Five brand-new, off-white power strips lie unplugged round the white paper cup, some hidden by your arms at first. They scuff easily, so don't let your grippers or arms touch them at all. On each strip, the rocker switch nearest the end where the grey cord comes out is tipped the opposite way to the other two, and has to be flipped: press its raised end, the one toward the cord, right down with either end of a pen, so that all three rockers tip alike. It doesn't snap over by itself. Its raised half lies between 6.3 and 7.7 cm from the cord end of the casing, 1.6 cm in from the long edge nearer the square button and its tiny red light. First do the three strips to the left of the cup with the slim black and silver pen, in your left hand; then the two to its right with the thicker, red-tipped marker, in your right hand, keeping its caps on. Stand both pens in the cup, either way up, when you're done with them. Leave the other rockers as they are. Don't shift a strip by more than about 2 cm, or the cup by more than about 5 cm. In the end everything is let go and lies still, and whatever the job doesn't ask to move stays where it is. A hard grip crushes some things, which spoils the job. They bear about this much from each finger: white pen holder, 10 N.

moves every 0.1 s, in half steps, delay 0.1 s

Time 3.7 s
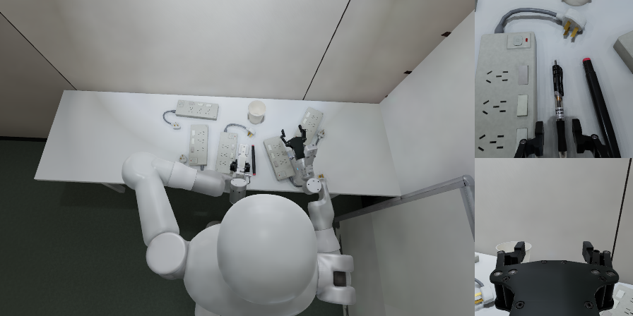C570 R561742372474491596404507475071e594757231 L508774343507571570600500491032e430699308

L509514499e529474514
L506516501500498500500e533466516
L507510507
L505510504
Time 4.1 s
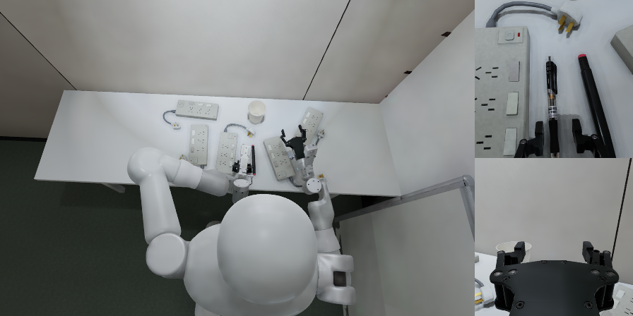C570 R561742372474491596404507475071e594757231 L510777342506571570600500491032e435697310

L503512500e522480507
L503516498e527474508
L502510503
L500508503
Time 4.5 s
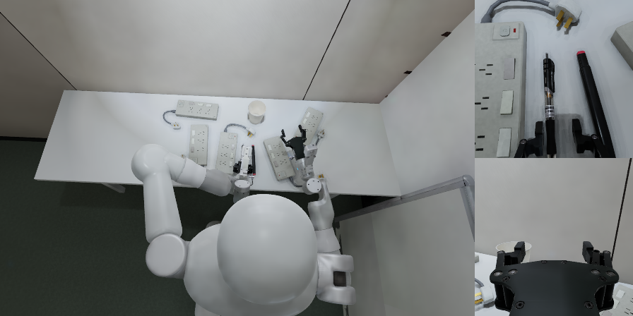C570 R561742372474491596404507475071e594757231 L511780342506571570600500491032e439694311

hold
Le512486504
Le512486504
L502496503
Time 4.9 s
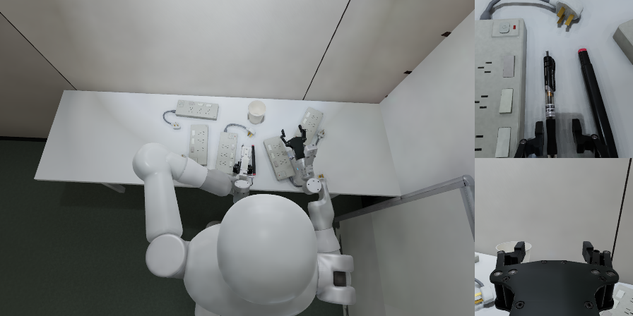C570 R561742372474491596404507475071e594757231 L511781342506572570600500492032e441693312

hold
hold
hold
L499506498
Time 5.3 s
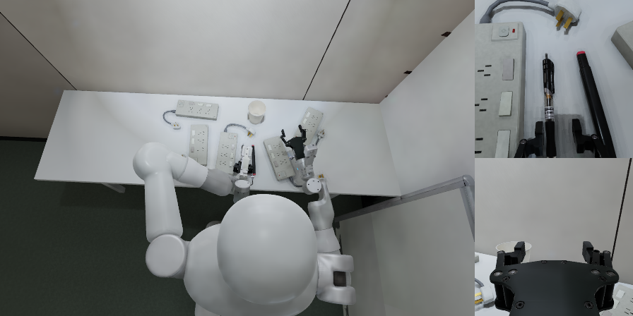C570 R561742372474491596404507475071e594757231 L511780343506571570600500491032e441692312

L500508500
L500510500
L502512499e522484504
L503510498e525480504
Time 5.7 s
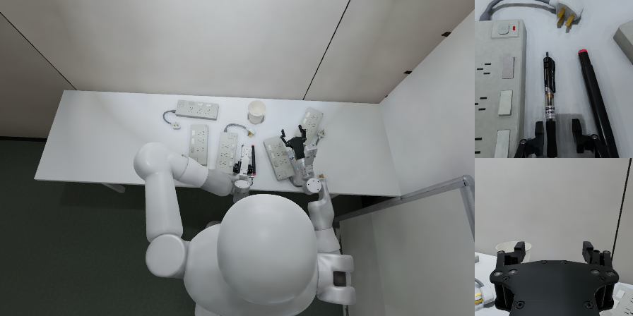C570 R561742372474491596404507475071e594757231 L511782343506571570600500492032e442692312

L502504503
L501506502
L500508500
L500500500
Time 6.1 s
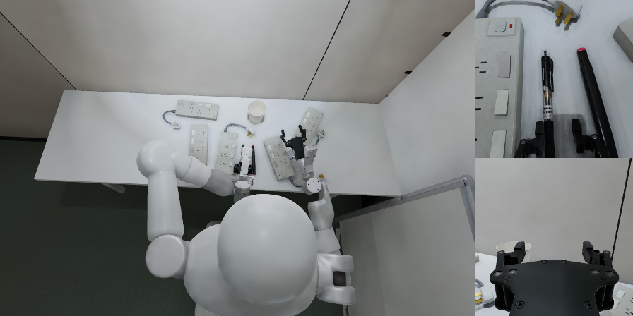C570 R561742372474491596404507475071e594757231 L511783343506571570600500491032e445690312

L500500500
L500498500
hold
hold
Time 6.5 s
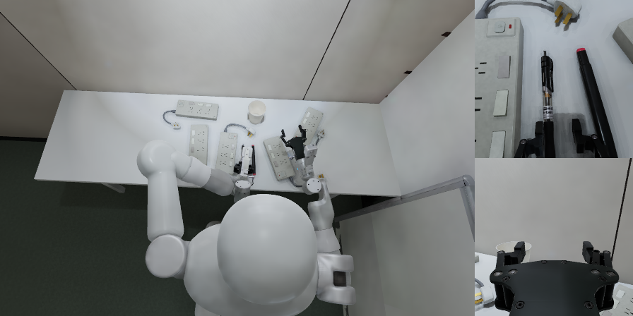C570 R561742372474491596404507475071e594757231 L512783343506571570600500491032e445690312

hold
L500500500502500499468
L500502500502500499468
L499504498500500500480
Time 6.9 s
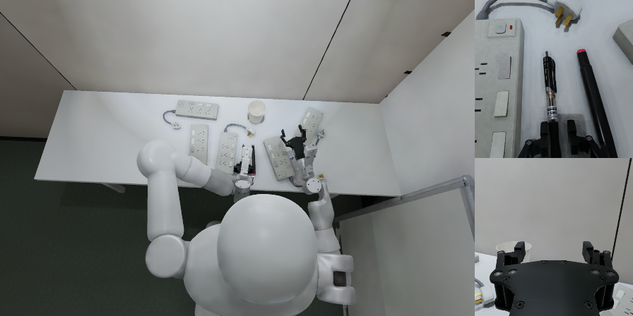C570 R561742372474491596404507475071e594757231 L511783343506571571600500492016e445690312

L500504497500500500491
L500504497500500500491
L500504497500500500491
hold
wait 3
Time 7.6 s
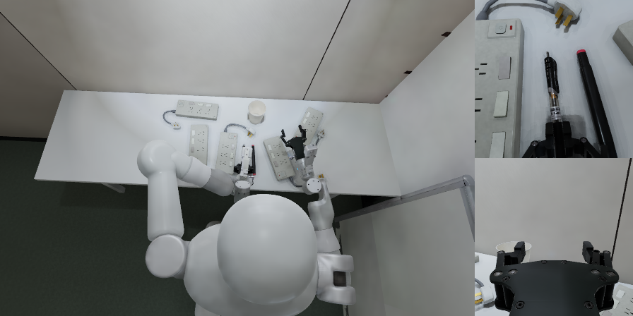C570 R561742372474491596404507475071e594757231 L512783343506570571600500492010e444689312

hold
L499476498500508503491
L498448501499516506491
L496412512503526508491
L495392518504532509491
L490396524506534508491
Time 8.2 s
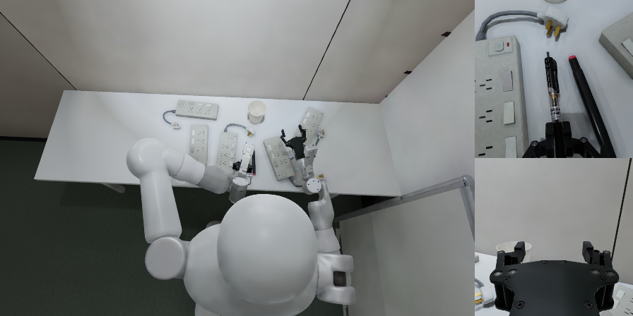C570 R561742372474491596404507475071e594757231 L511773343512572568597505477010e438681310

L486408529506536508491
L480426531507536510491e419456454
L478434535507534510491e422470452
L476450536506534508491
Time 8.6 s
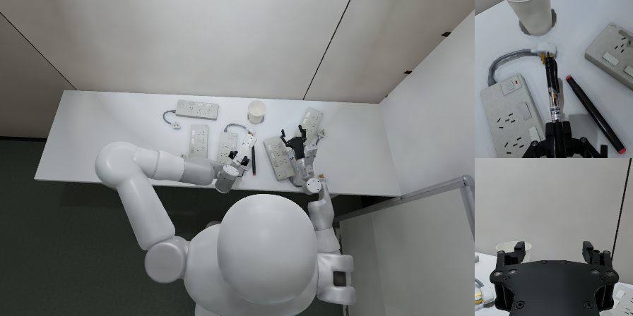C570 R561742372474491596404507475071e594757231 L508757348525572565587513452010e424668302

L475452542507534507491
L469464543507532507491
L469468546509534509491e449506462
L469478543507530507491e455518471
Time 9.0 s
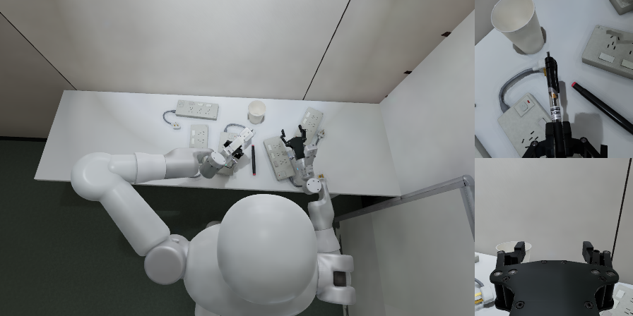C570 R561742372474491596404507475071e594757231 L505751353537571560572519433010e414664295

L474486540505524504491
L480492531503520505491
L485492520502510503491
L488490518504508502491e485518493
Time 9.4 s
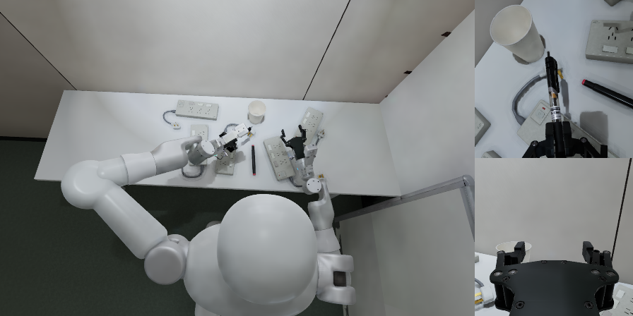C570 R561742372474491596404507475071e594757231 L500749360545572553555524420010e407666290

L490494517504510502491e483524493
L490496517503510500491
L493496515503510500491
L490496517503508500491
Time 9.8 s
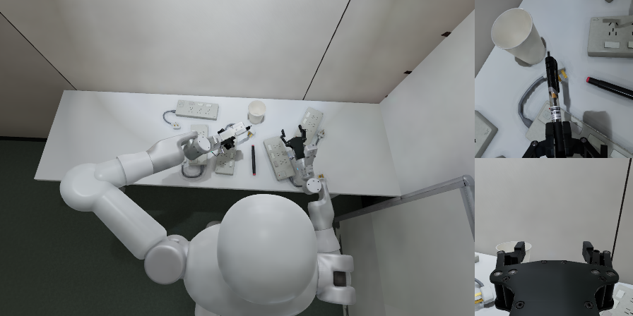C570 R561742372474491596404507475071e594757231 L498748363548572551548527417010e405669289

L490494517504508502491
L491494516504508502491
L497492510525536522491e496506498
L499494506547564543491e499498498
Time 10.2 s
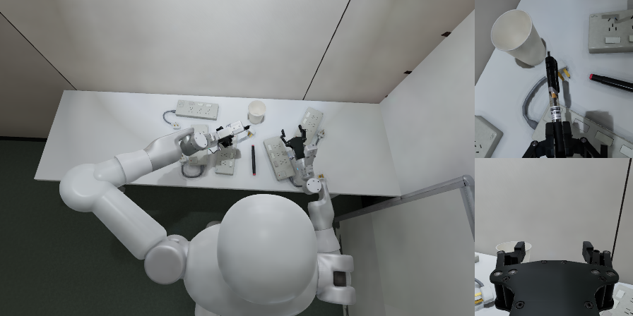C570 R561742372474491596404507475071e594757231 L497748365550572549538533413010e405668289

L501496502552572549491
L502496499553574551491
L503494500553574551491e503490498
L500496500551574552491e496502498
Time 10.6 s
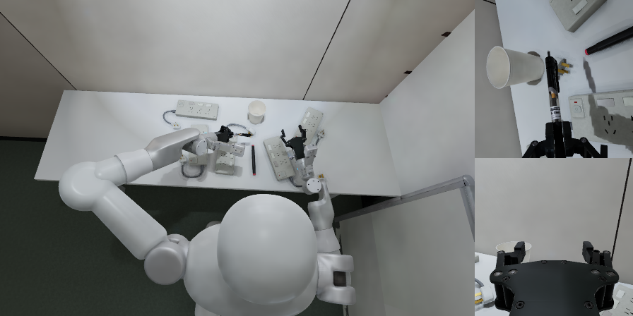C570 R561742372474491596404507475071e594757231 L497748365550571549475567430010e407665289

L501496502552572549491
L500496503552572549491
L501494502553574551491e502496499
L500492503553574551491e493508497
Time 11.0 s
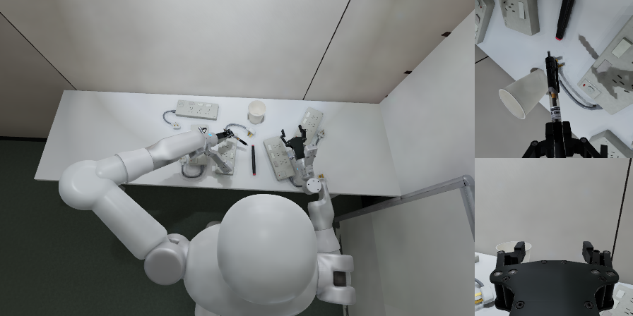C570 R561742372474491596404507475071e594757231 L497748365550571549424563486010e408663289

L500496503550572548491
L501496502552574549491
L500494503553574551491e499500498
L500494503553574551491e492510499
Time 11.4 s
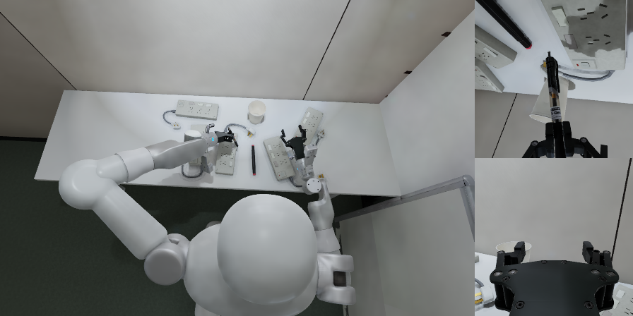C570 R561742372474491596404507475071e594757231 L497748365550571549417524550010e409663290

L501496502530540525491
L502496499507510507491
L502496499
L503496500
